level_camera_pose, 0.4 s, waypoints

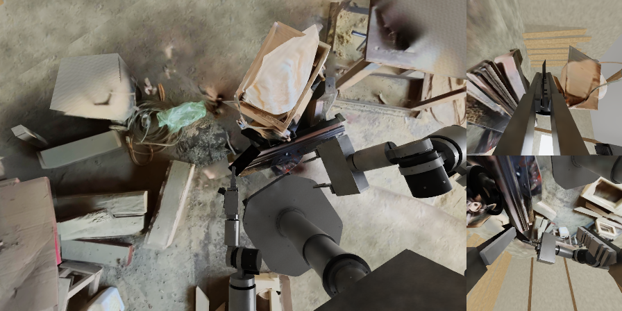R 236 755 -28, -42 88 -21, 35 -6 -93, 73. L 1 884 -20, 2 16 99, -6 -99 16, 3. Camera 2029, 0 100 4, 100 0 0
R559689243458588479535494407073 L500721245502516599494401516003

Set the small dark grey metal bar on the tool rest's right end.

R559689243458588479535494407071 L533701238533507594498400508000
